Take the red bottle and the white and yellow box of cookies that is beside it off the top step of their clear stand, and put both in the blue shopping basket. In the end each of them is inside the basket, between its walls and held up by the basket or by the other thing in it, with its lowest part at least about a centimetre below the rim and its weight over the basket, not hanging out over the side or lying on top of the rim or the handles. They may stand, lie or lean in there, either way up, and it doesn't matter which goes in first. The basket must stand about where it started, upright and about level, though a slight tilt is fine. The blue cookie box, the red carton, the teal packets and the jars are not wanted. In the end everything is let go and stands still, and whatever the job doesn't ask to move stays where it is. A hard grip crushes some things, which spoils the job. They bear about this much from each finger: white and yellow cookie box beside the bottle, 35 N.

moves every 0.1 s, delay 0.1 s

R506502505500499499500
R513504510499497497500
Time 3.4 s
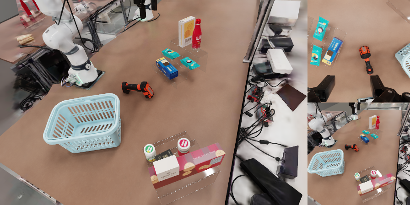C548 R486571435491600504445498417063e383516475

R524508519498495495500
R533511526498493493500
R536514529497492492500
R537515530497492491500
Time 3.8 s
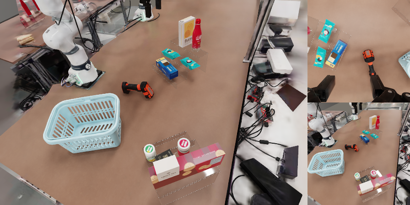C548 R493573440495600502449499414063e383516475

R537515529497493491500
R536515528497493491500
R536514528497493491500
R537514527496493491500
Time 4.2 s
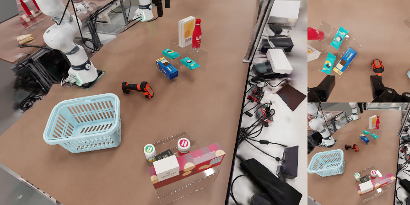C548 R506577451505600500457502410063e385517477

R537514527496493491500
R537514527496493491500
R537514527496493491500
R537514526496493491500
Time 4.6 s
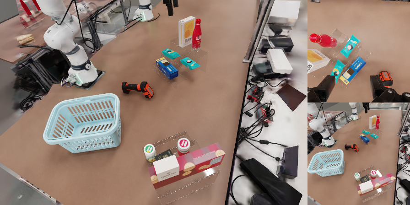C548 R516581459512599498464503407063e388517478

R537514526496493491500
R538514526496493491500
R537513527496493491500
R527509518497495494500
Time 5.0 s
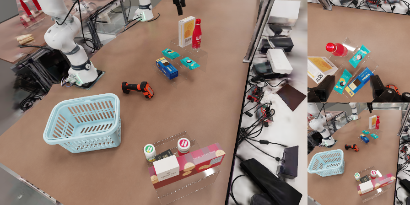C548 R528585469522597496473503404063e392519479

R524508516497496494500
R523506513497496494500
R524505514497496494500
R522505514497496495500
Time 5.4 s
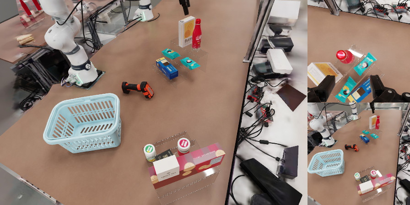C548 R534587473526596496477502403063e394520479

R520505512498497495500
R518503509498498496500
R515501505499499496500
R513500504499499497500
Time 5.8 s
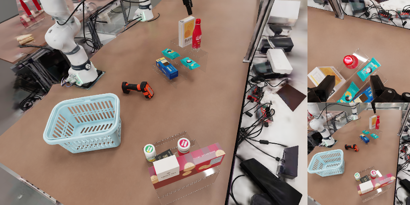C548 R538589477530595495481501402063e397521480

R513499504499499497500
R514500505498498497500
R514500506498498497500
R514500506499498497500
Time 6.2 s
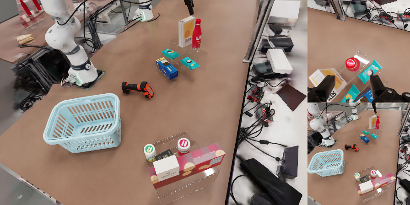C548 R540590478531595495482501402063e398521480

R512500504499499497500
R510499502
R508498500
R506497500
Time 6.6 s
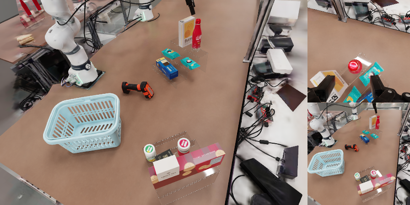C548 R542591479532595495483501401063e398522480

R506497500
R506497500
R506498500
R506498500
R506498500
R506498500
R506498500
R505498500
R504499501
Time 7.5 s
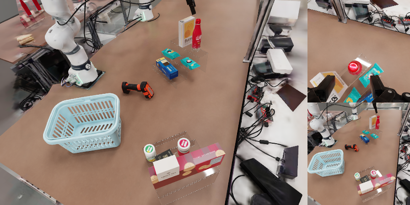C548 R543590479533594495484500401063e399522480

R502499500
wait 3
R502506500
R503513500
R507523500
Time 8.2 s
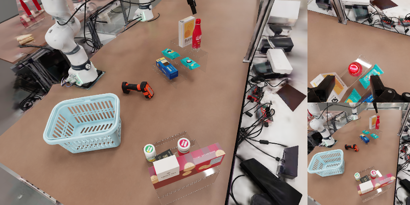C548 R544590479534594494483500401063e400522480

R508529500
R507531500
R505528500
R502522500
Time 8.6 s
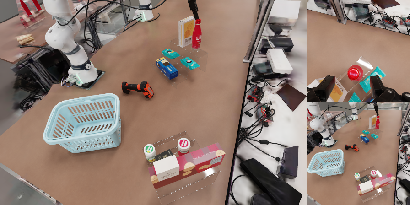C548 R547599479534594495483500401063e403524479

R500517500
R498511499
R498509499
R498509499
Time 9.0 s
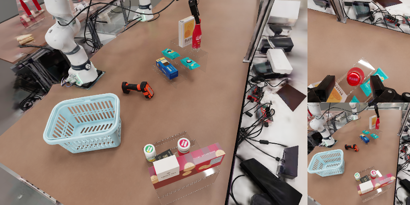C548 R549603479534594495484500401063e405525479

R498510498
R498511498
R498511498
R497508498
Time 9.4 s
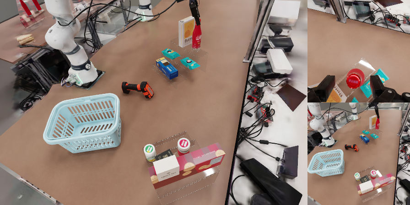C548 R550605479534594495484500401063e406526479

R496505498
R495503498
R495502498
R495502498
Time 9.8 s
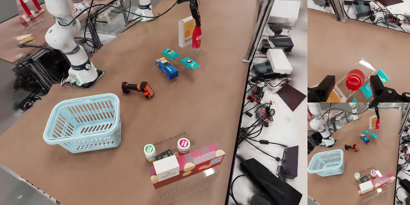C548 R550606479534594495484501401063e407527479

R495501498
R495501498
R495500498
R495500498
R495500498
R495499498
R495499498
R495498498
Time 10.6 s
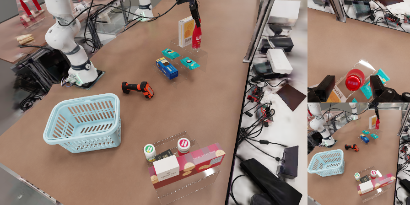C548 R550607479534594495484501401063e407527479

R495498498
R495498499500500500460
R495498499500500500460
R496498499500500500460
R496499499500500500460
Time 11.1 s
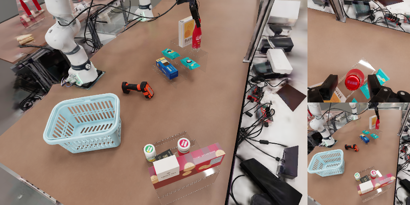C548 R550607479534594495483500401051e407526479

R496499499500500500460
R496499500500500500460
R496499500500500500464
R496499500500500501471
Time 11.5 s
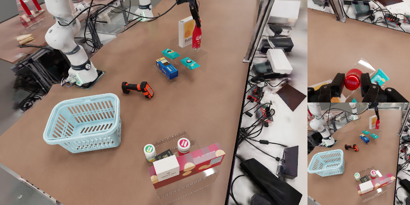C548 R550607479534594495483500401028e407526479

R496499500500500501471
R496499500500500501471
R496499500
R496499500
R496499500
R496499500
R497496500
R497492500
R497473500
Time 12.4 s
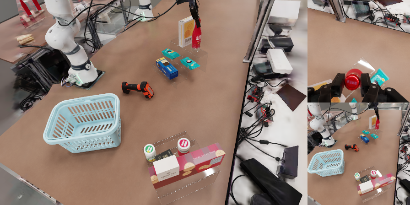C548 R549606479534594494483500401028e406526479

R498455500
R499453501
R501457502
R503475503
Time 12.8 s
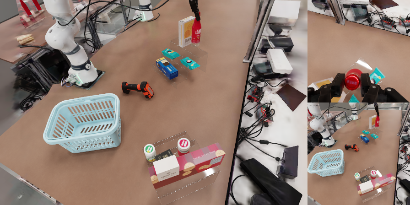C548 R548596478534594493482499402028e404525479

R504490504
R505499504
R505502503
R505502503
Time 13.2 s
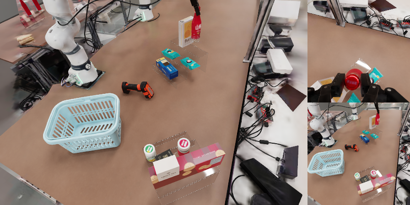C548 R547591478534594493482499402028e403524480

R506502503
R506501503
R506501503
R506501503
R506501503
R506501504
R506501503
R506501502
R505501502
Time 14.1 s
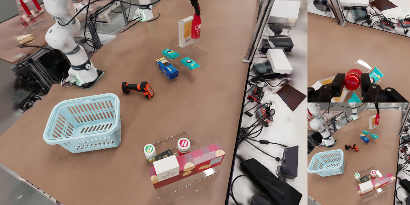C548 R548591479534594494482500402028e403524480

R504501502
R504500502
R503500502
R503500502
R503500502
R503500502
R503500502
R503500502
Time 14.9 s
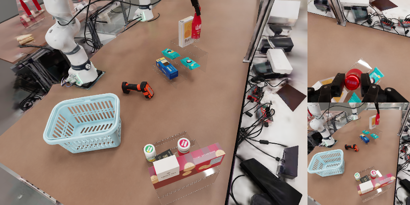C548 R548591479533594494483500402028e404525479

R503501501
R502501501
hold
hold
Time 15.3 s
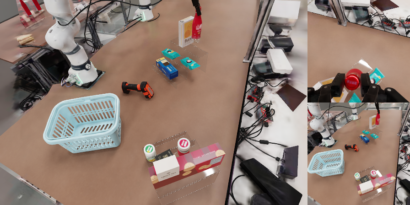C548 R549592479533594495483500401028e404525479

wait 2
R492499494
R485499487500499500490
R473498476
R463498468499498499490
R455497464
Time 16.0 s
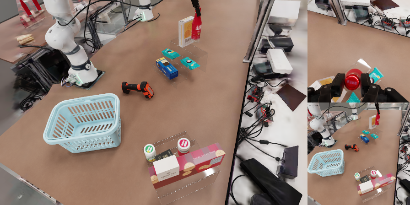C548 R547592476533594496485501401028e403524479

R452497463499498498490
R451498464499498498490
R452499464499498497490
R453500465499499497490
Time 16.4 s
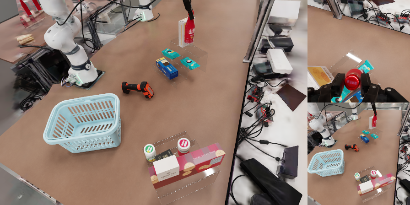C548 R536590466531595497487501401028e394520478

R453500465499499497490
R454500465499499496490
R454500465499498496490
R454500465499498496490
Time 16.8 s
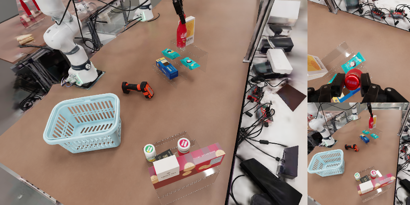C548 R524590456531595498490501401028e384516478

R454500465498499496490
R455499465498499496490
R455500466498499496490
R456500466499499496490
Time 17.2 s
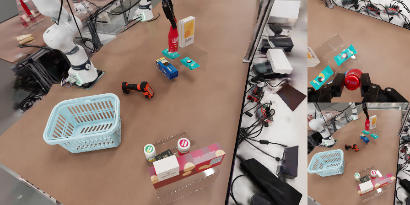C548 R513589446531595498492501400028e375514479

R456500466499499497490
R456500466499499497490
R456500467499499497490
R455501468499499497490
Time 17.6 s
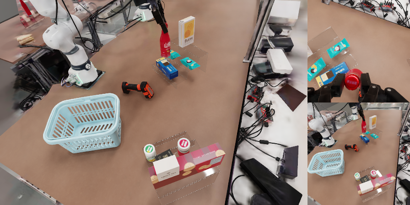C548 R502588436532595499494501400028e367513480

R454501468499499498490
R454501469499499498490
R453501470500498499490
R453501470
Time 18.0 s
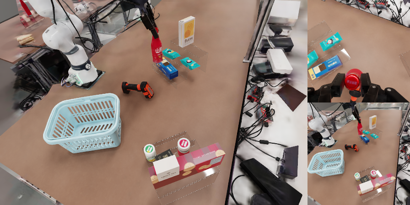C548 R491588426533594499496500400028e361513481

R454501471500498499490
R454501471
R455501471500498499490
R455501472
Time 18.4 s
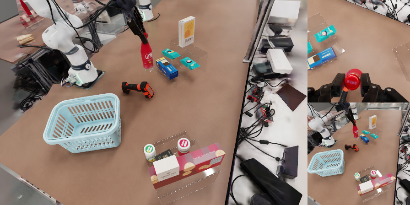C548 R480587416533594500498500400028e355513482

R456501472500498498490
R456501472
R456502472
R456502472500499499490
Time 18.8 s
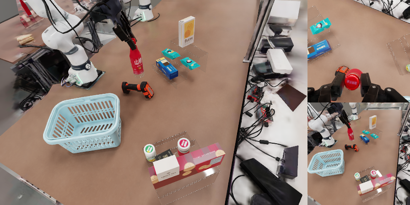C548 R468586406533594500500500400028e351514482

R457502472500498499490
R458502472
R458501471499498499490
R458500471
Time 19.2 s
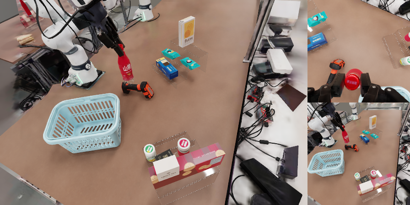C548 R456586397534594501503501400028e348514482

R458499470499498500490
R458499469
R459499467499498501490
R459500467
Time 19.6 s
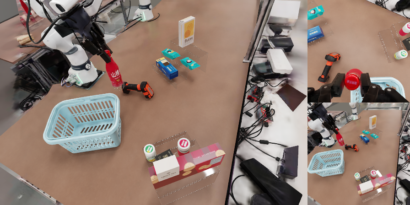C548 R445586388535594502505501400028e346515481

R460505466499498501490
R460509464
R461513464
R464521466499499502490
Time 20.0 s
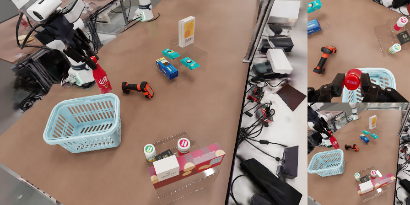C548 R432587378536593503507500400028e346515480

R467527468
R469531471500499502490
R475538474
R481542477
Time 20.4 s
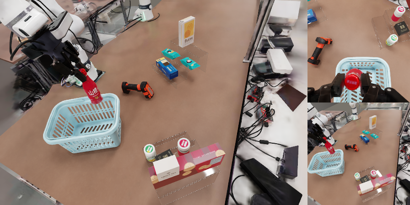C548 R423593372534594504509501400028e348515477

R485546478498500500490
R490551483
R493554488
R495555491498502499490
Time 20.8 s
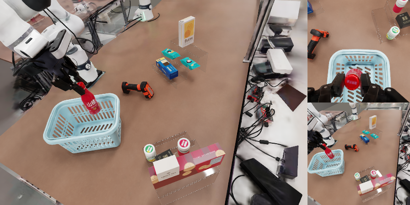C548 R419605367533594506511502401028e352514473

R496555494498502499490
R497555495497502499490
R498555496497502499490
R499551497497502499490
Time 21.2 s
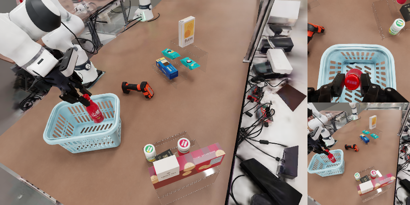C548 R418620366533594506511502401028e358514469

R498546497497502500490
R497539496497502500490
R497532496497502500490
R496526496497502500490
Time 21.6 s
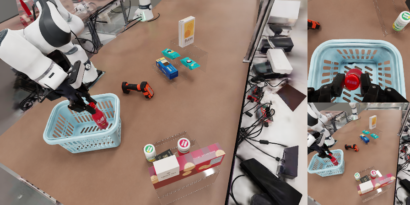C548 R419633366534594506511502401028e364515465

R496522497497502500490
R496517497497502500490
R495515497497502499490
R495514498497502499490
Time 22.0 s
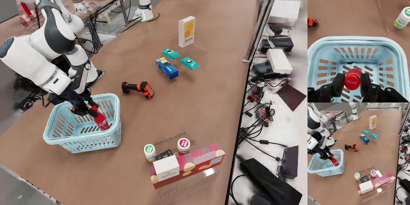C548 R419637366533594506511502401028e367515463

R495515498497502500490
R495516498497502500490
R495515498497502500490
R495512498497502500490
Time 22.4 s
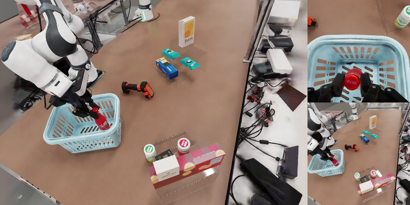C548 R419640366534594506512502401028e369516462

R494510498497502500490
R494507499497502500490
R494506499497502500490
R494505499498502500490
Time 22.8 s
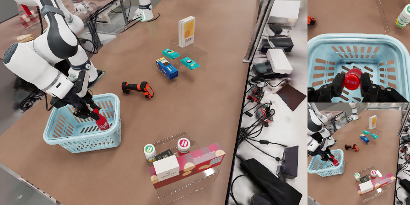C548 R419641366534594506512502401028e370516462

R494505499498502500490
R494505499498502500490
R495505499498502500490
R495505499498502500490
R495505499498502500490
R497504500
R499502501
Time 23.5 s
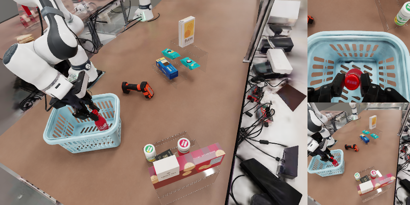C548 R418642365534594505510501401028e370516462

hold
R501498501
R501498501
R501498501
R501498501
R501498501
R501498501
R500498501
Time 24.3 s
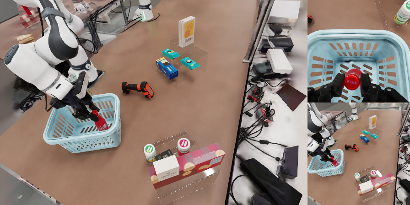C548 R418643365534594504510501401028e370516462

R500498501
R500498501
hold
R500498500500500500535
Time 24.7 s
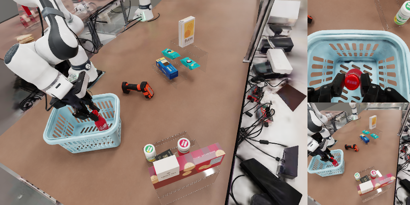C548 R418643365534594504510500400028e370516462

R499498500500500500535
R499498500500500501535
R499498500500500501530
R499493501500500501524
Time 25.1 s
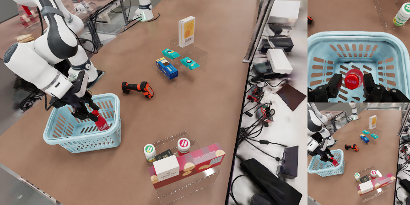C548 R418642365535594503510500400042e369516462

R498488501500500501518
R498468501500500502511
R498450502501501502505
R501434506
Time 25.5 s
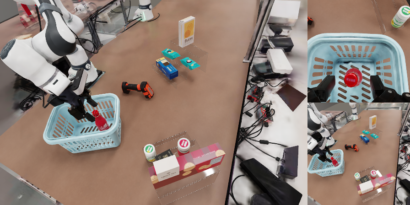C548 R418638364534594502510498401063e365515464

R505425511
R510426520503499501500
R514430527503498502500
R517447533502498503500
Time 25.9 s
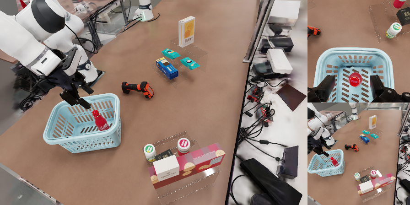C548 R422617367537593502511498401063e354514471

R518462535502498505500
R517474536502498506500
R517486537502498506500
R518493538502498506500
